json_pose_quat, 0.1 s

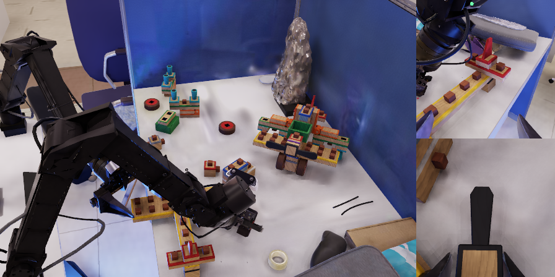R 473 -288 15, 59 39 -71, 54 -84 -1, 46. L 264 -239 95, 41 -89 -18, -91 -42 -1, 77. Camera 161 -819 740, 31 71 -63, 92 -40 0
{"right": {"position": [0.473, -0.288, 0.015], "rotation": [0.111, -0.886, -0.262, -0.365], "gripper": 0.046}, "left": {"position": [0.264, -0.239, 0.095], "rotation": [0.345, 0.644, -0.416, 0.541], "gripper": 0.077}}

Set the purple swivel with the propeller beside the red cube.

{"right": {"position": [0.474, -0.290, 0.016], "rotation": [0.107, -0.887, -0.258, -0.368], "gripper": 0.000}}
